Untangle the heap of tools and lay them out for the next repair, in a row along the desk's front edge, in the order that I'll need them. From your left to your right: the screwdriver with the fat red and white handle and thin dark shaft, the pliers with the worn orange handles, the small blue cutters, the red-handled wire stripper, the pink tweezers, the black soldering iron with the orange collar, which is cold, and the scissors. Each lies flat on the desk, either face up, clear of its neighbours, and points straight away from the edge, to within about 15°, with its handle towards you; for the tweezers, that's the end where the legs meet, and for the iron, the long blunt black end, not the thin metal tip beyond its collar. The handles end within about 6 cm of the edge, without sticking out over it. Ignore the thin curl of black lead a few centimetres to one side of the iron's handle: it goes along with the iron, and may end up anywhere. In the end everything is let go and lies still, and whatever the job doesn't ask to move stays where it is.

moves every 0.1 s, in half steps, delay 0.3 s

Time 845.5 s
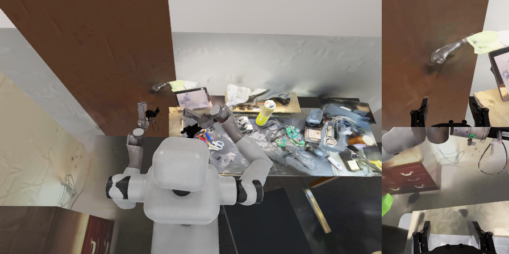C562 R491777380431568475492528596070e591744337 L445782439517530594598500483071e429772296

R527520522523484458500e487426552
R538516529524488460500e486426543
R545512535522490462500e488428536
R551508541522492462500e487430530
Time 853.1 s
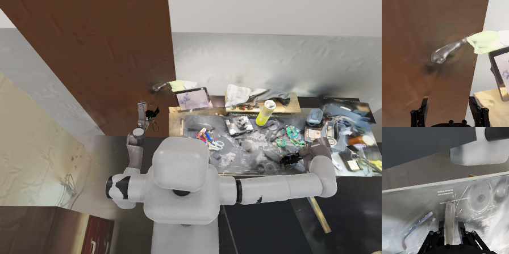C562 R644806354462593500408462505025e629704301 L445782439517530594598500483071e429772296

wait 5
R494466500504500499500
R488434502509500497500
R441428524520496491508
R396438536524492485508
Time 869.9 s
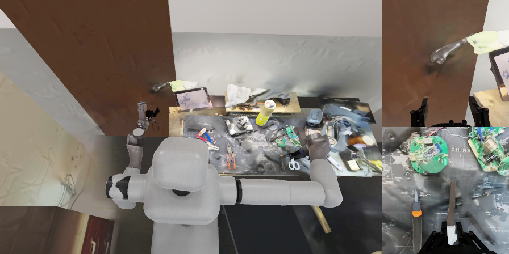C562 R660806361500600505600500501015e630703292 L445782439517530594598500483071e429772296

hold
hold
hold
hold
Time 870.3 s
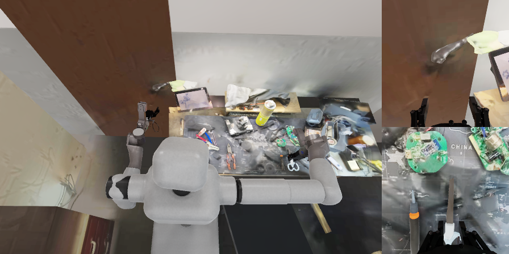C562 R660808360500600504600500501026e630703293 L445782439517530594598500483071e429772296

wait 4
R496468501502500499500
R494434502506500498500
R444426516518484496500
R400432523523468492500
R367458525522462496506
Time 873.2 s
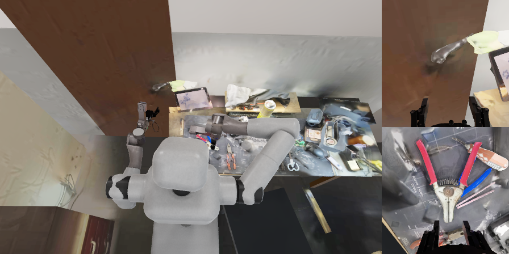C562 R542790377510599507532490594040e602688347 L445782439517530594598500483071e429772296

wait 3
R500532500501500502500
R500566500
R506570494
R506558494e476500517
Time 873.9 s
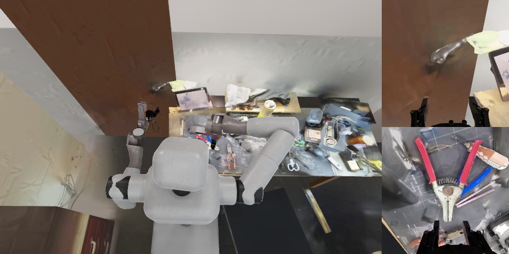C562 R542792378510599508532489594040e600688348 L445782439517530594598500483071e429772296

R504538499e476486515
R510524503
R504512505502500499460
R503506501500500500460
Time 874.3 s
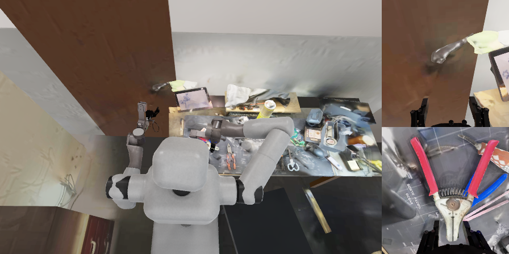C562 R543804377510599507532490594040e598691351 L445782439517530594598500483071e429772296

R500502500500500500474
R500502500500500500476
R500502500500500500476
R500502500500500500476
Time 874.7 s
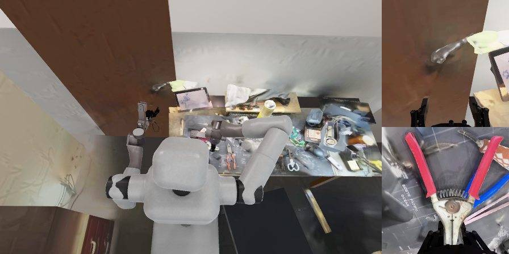C562 R543805377510599507532490594025e596691352 L445782439517530594598500483071e429772296

R500486500
R500472500
R501444502
R499426504e507440483
R498450507e500454487
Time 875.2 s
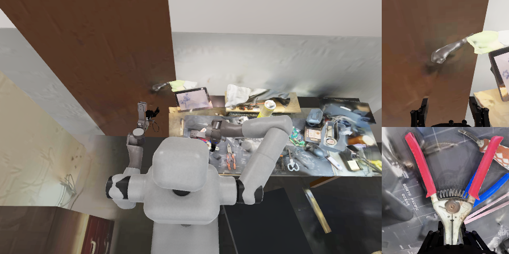C562 R543803377510599507532490594025e597689351 L445782439517530594598500483071e429772296

R501480508
hold
hold
hold
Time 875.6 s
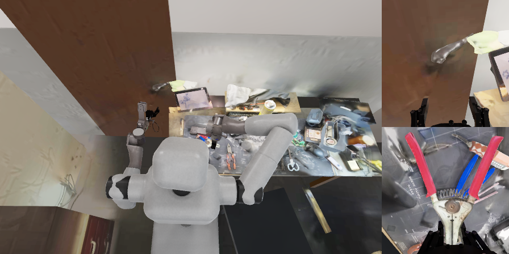C562 R543794377510599507533490594025e598683349 L445782439517530594598500483071e429772296

hold
R522498503505480507490
R546498503507462512490
R580496497509448507490
R596494499512436504490e591498399
R603494497515434499490e616552369
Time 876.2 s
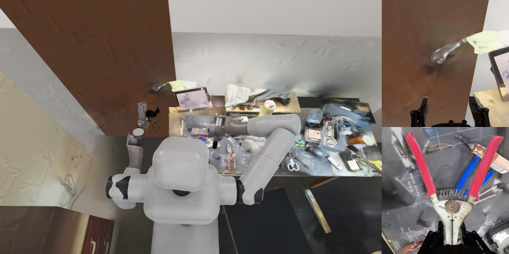C562 R545794378505599510522489597025e601681345 L445782439517530594598500483071e429772296

R606496498519428500490e622594337
R617500494516420490490e601598334
R631502491512416481490e572592342
R638500495512416474490e547582360
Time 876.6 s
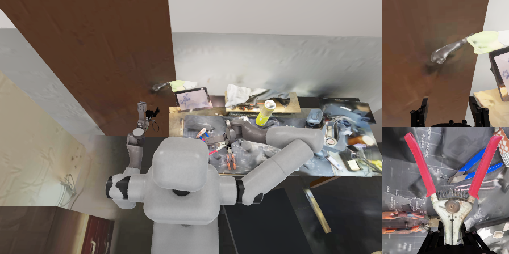C562 R562793379494598520475479595025e618684324 L445782439517530594598500483071e429772296

R632500499511424473490e525568382
R614498503511432477490
R603500501509436478490
R598508501500436477490
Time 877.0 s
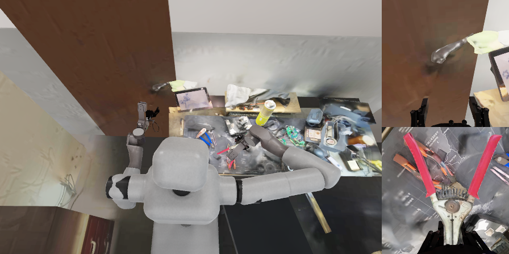C562 R585793377496597524423481561025e629697301 L445782439517530594598500483071e429772296

R594514502491436476490
R578534504484452480490
R556552501478470487490
R530550495482484492490
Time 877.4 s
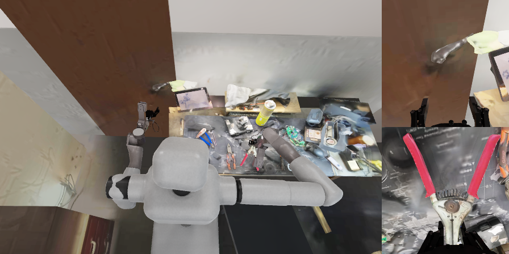C562 R602795377499597524402494520025e630703292 L445782439517530594598500483071e429772296

R515542495489496493490e495508534
R503524497495500498514e499520509
R499514492496500501513
R504506492498500501510
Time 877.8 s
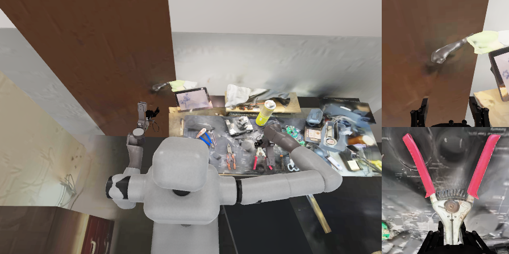C562 R612803378503599513400503500025e629698303 L445782439517530594598500483071e429772296

R503502497
R503502497
R503502497
hold
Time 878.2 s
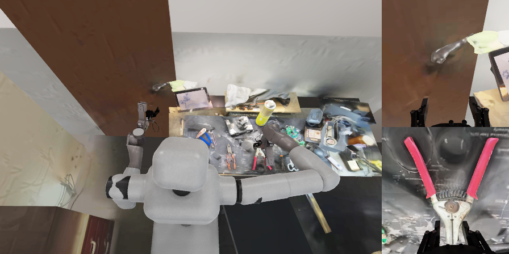C562 R612805377503599512400503500036e629700303 L445782439517530594598500483071e429772296

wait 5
R492470503504502501500
R487438505510502503500
R439434524516512514500
R398446537516524522500
R376470541512524528500
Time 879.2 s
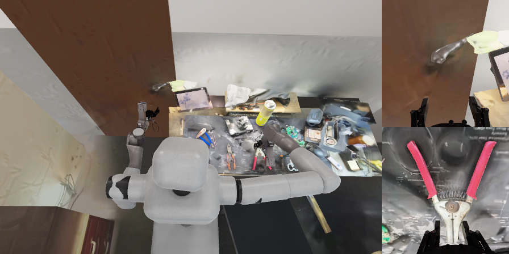C562 R611801377503599513400503501036e629700302 L445782439517530594598500483071e429772296

R374488539508522529500
R374496535498520524500
R374498533491520522500
R373498537490520520505e471492591
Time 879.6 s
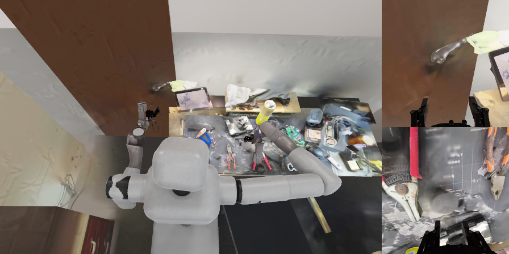C562 R587792385487596525404482519036e629699304 L445782439517530594598500483071e429772296

R375500537490520520505e466500589
R372502534486522514500
R374500533483522506500
R371498536486522503500
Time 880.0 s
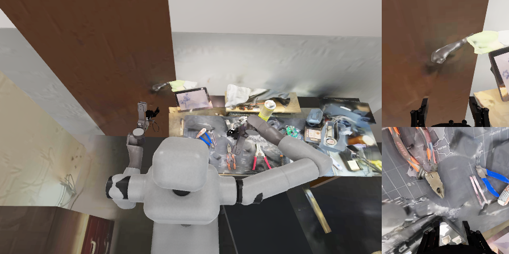C562 R561791392474594522413468536040e623696321 L445782439517530594598500483071e429772296

R371498538487522500500
R391500529490518495500
R411498524494514494500
R451500511496508495500
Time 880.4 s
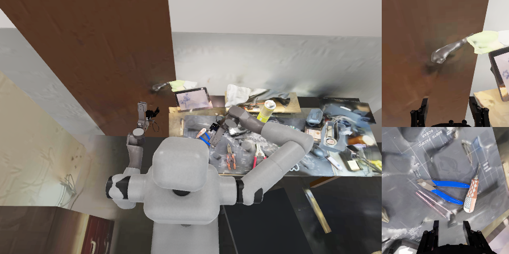C562 R536791400475595516422470556041e611696340 L445782439517530594598500483071e429772296

R484500504
hold
hold
hold
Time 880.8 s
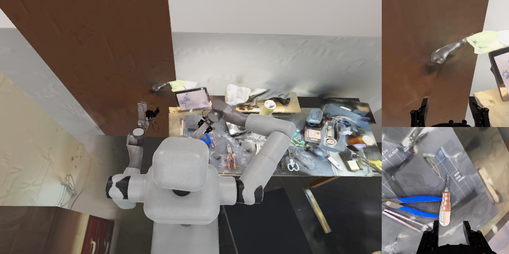C562 R524790403478597514425474561041e600697350 L445782439517530594598500483071e429772296

R501530502498500501500
R501560502497500503500
R497566499
R496558499
R492540501
R496532499
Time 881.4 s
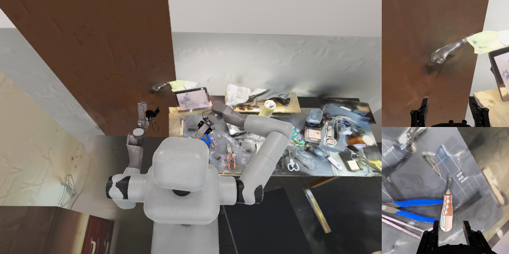C562 R525799403477596513426474562041e598700351 L445782439517530594598500483071e429772296

R496518499
R497512499
R496506501500500500460
R498502501500500500460
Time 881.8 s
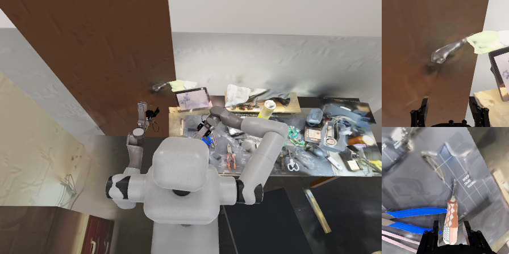C562 R524805404477597513426474562041e596703352 L445782439517530594598500483071e429772296

R497500499500500500473
R499500498500500500477
R499500498500500500477
R500500500500500500477
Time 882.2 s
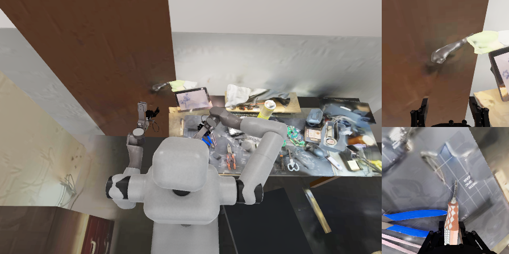C562 R523806404477596513426474562024e596704352 L445782439517530594598500483071e429772296

R500486500
R500472500
R497446503
R498430505
R498450507
R498480507
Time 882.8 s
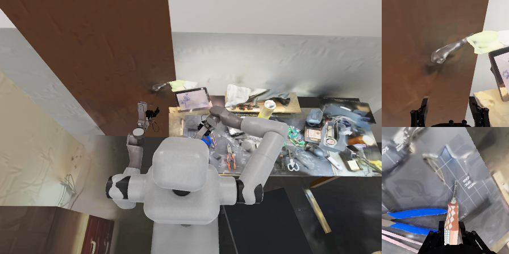C562 R523801403478597512426475562024e597702352 L445782439517530594598500483071e429772296

hold
hold
hold
R507498489499516503490
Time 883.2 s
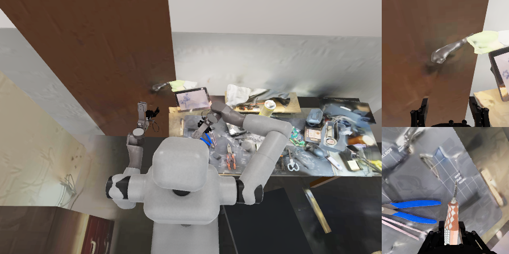C562 R523795404477597513426474562024e599699350 L445782439517530594598500483071e429772296

R513496476498534505490
R520496461492548507490
R523496451486558507490
R523496447483562511490
R523496447482562515490
R526498448476560511490
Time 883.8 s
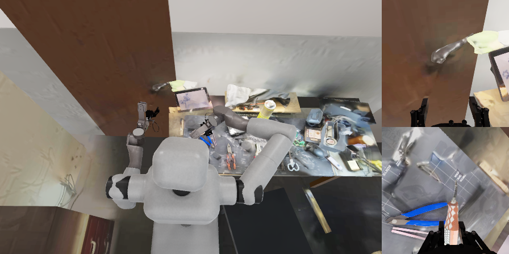C562 R528795397479597515453476585024e605701346 L445782439517530594598500483071e429772296

R528498447471560508490
R525496451471560508490
R525498451472560510490
R525498451472560512490
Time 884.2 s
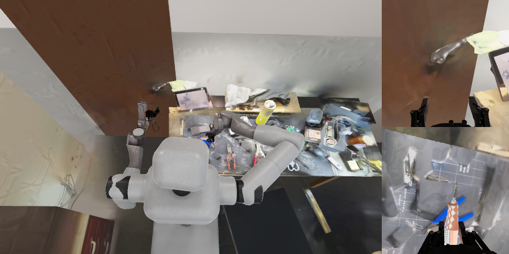C562 R533794386477597509498491600024e612705338 L445782439517530594598500483071e429772296

R527500450473560514490
R527502450475560518490
R528502447477560519490
R532504446477562519490
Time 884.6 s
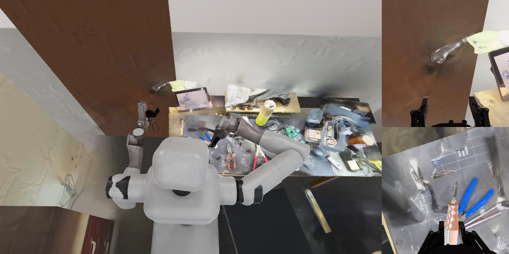C562 R538793376471596500542513590024e619710328 L445782439517530594598500483071e429772296

R531504444478562521490e536476411
R532506448482562521490e532460406
R535508449484562521490
R533516450482562515490
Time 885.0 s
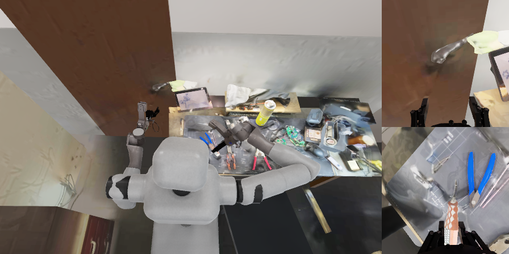C562 R542792366456590502572535559024e626712311 L445782439517530594598500483071e429772296

R532526448479562507490
R523540458482544498490
R517552464484526491490
R503544480489512493490
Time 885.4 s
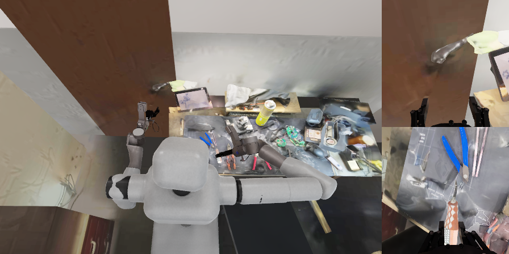C562 R547794359449585513585548523024e630706297 L445782439517530594598500483071e429772296

R498534490494502496490
R499520498497500499514
R500508500500500500513
R500502500500500500510
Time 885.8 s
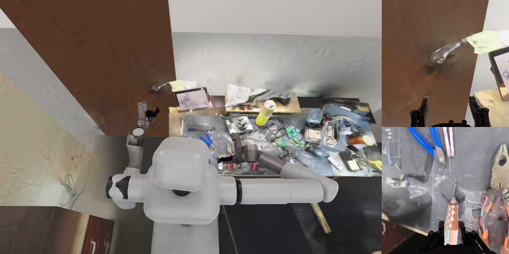C562 R550803353455588513589545503023e630705295 L445782439517530594598500483071e429772296

hold
hold
hold
hold
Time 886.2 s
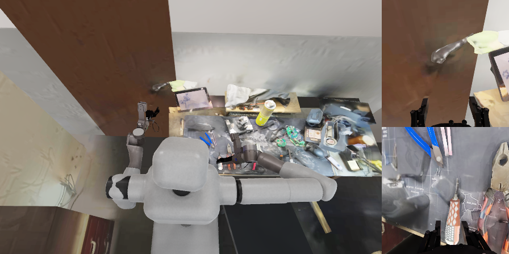C562 R550804353455588513589545503035e630706295 L445782439517530594598500483071e429772296

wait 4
R496468506503498501500
R493436511505494502500
R474434563510476492517
R456450603510460481517
R434462630511452477524
R434476635508454469516
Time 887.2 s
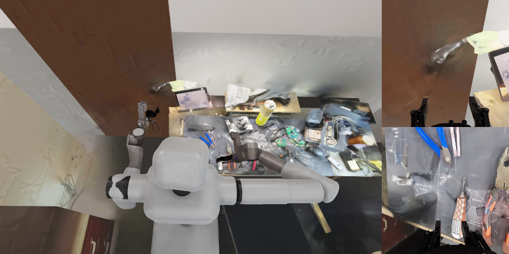C562 R549797356457590509590543510041e628707301 L445782439517530594598500483071e429772296

R429484634508454463514
R431484631508452457507
R440486611505460460500e367442644
R451486592505468466500e374408610
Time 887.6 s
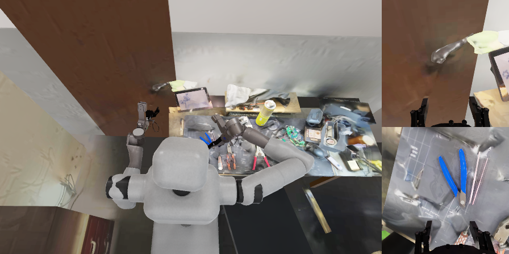C562 R538793381476597501588521542066e614713330 L445782439517530594598500483071e429772296

R484490557505484479500
R499490526505496492500
R504496505
hold
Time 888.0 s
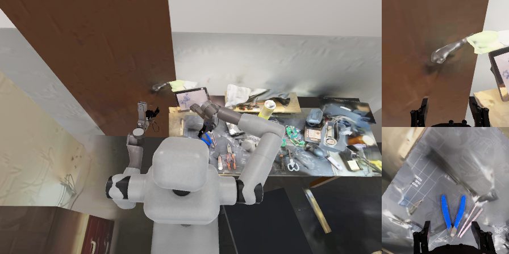C562 R528791398499600500579501562069e594706353 L445782439517530594598500483071e429772296

hold
hold
hold
hold
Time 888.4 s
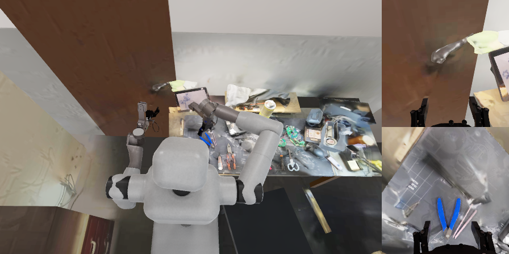C562 R529791398500600500579500562069e592705355 L445782439517530594598500483071e429772296

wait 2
R500532500
R500564500503498501500
R499574492
R498566490e488504507
R501550496e483482511
R508532504
R504518505
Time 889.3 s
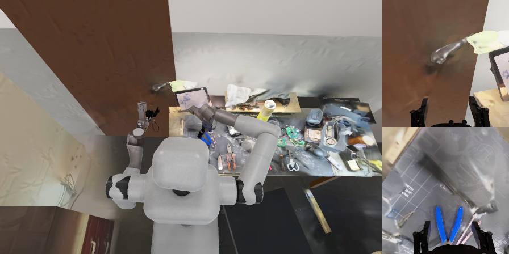C562 R528802398499600502578500562069e591710354 L445782439517530594598500483071e429772296

R502512499
R502506499498500501460e492478507
R500504500500500500460e492476507
R504502501502500499460
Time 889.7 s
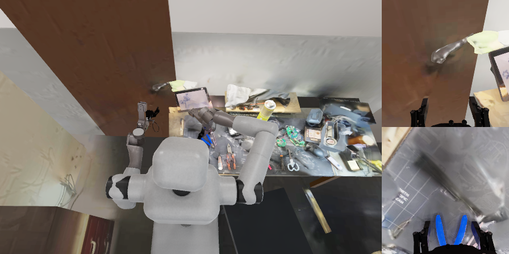C562 R529808398499600502578500562069e589708356 L445782439517530594598500483071e429772296

R504502499500500500460
R504502499498500501460
R504502499497500499460
R504488499
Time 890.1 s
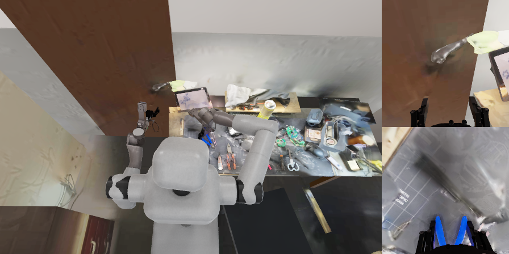C562 R528808398498600502578500562051e588706357 L445782439517530594598500483071e429772296

R502474499
R501450502
R501432502e502430499
R502454506e498442501
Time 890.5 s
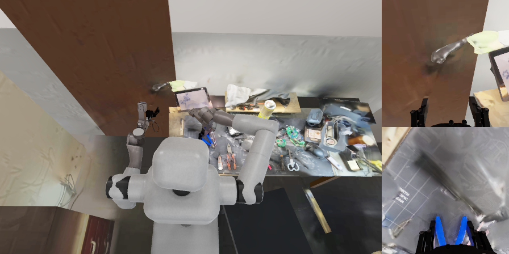C562 R529806398499600501578500562051e588704357 L445782439517530594598500483071e429772296

R506482511
hold
hold
hold
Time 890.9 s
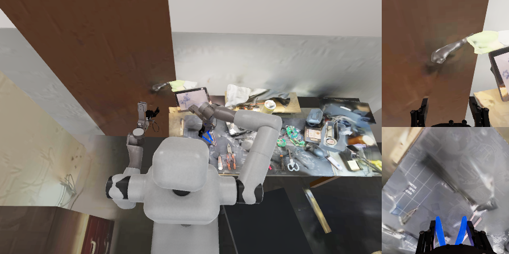C562 R529797398499600501578500562051e589697356 L445782439517530594598500483071e429772296

R515496488504482505490
R531494474508462510490
R550494450507444512490
R559494440509432512490e574446441
R568490435515424512490e578430427
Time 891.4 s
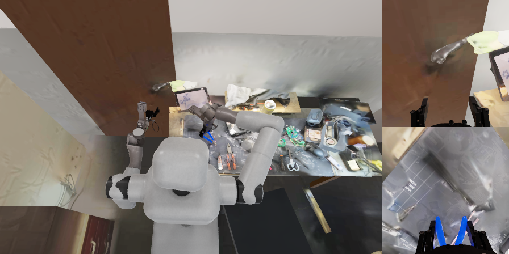C562 R531797397495600504568500573051e594695353 L445782439517530594598500483071e429772296

R579486435520422508490e584450410
R575488437517426500490
R569490437515430495490
R566490442514430491490e555496416
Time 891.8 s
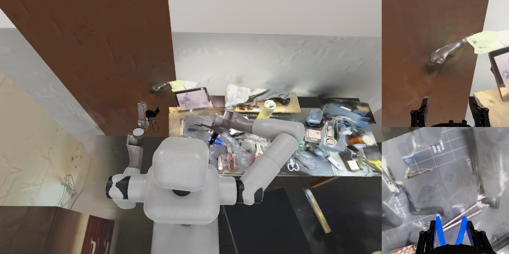C562 R543795386483598510522494597051e609689340 L445782439517530594598500483071e429772296

R567492444513432489490e556516409
R561494444511434490490
R561494444511432490490
R561494446511432490490e544572374
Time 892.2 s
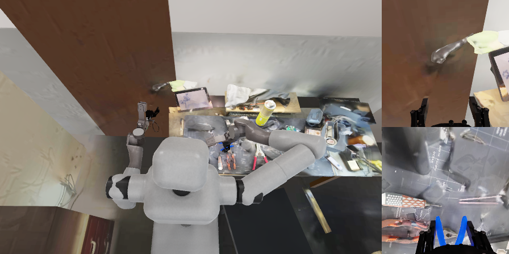C562 R557794374484598511467484593051e621687322 L445782439517530594598500483071e429772296

R561498446511434490490
R557500447511434490490
R557500447511432490490
R556512448502432487490
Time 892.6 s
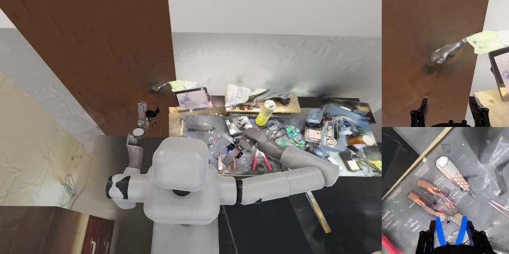C562 R570793362488599512422484560051e628698300 L445782439517530594598500483071e429772296

R554522451493434481490e497500474
R544544463485454482490e505464538
R530568466475474484490
R515562477481488490490
